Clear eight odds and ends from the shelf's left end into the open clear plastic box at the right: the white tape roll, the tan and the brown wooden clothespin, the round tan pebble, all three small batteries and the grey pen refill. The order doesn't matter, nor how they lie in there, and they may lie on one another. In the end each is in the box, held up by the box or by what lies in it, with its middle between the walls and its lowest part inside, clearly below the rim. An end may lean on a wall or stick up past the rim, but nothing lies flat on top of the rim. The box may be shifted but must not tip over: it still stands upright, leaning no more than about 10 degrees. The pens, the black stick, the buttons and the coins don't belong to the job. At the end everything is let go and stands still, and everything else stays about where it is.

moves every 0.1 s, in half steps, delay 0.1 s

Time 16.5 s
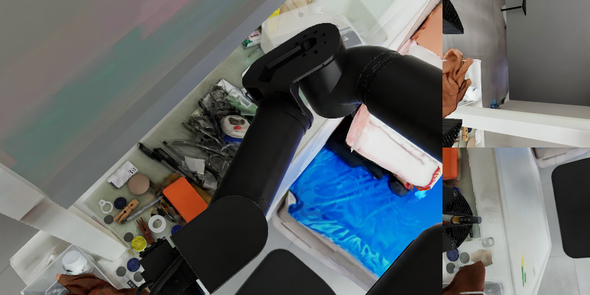C566 R478681276486598516421498439009e545606330 L448652229435526572574499567105e544602127

R554462620499504506491
R561456619499504506491
R566454620499504506491
R568454616499502506491
R570454617501504507491
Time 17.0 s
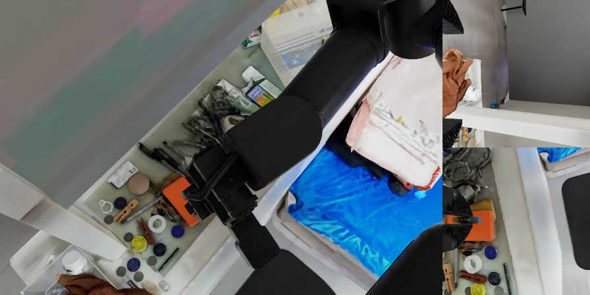C566 R494672305482597514420494440009e575592342 L448652229435526572574499567105e544602127

R570452617501504507491
R572454616501508507491e643454482
R574454617501512507491e632460469
R578462615500526504491
R578464619500538504491
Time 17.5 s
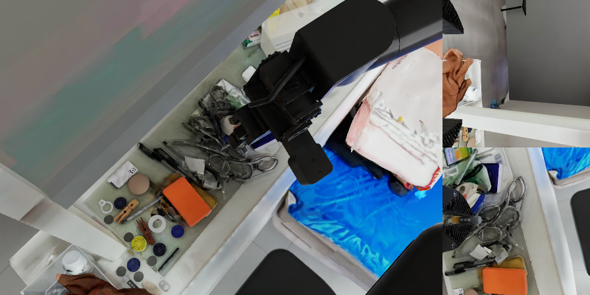C566 R514662334480597516413489452009e607581338 L448652229435526572574499567105e544602127

R577466617502540505491
R580468618502540505491
R582474615502540505491
R585476619502540505491
R585484614502538505491
